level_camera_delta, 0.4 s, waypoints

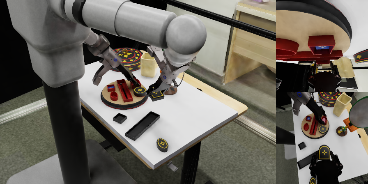R 75 662 996, -23 85 48, 91 0 42, 52. L -13 733 1205, 60 78 16, -25 0 97, 57. Camera 783, 0 55 83, 100 0 0

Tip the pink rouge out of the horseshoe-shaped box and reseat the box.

R500500500500500500459 L500472512484483501459
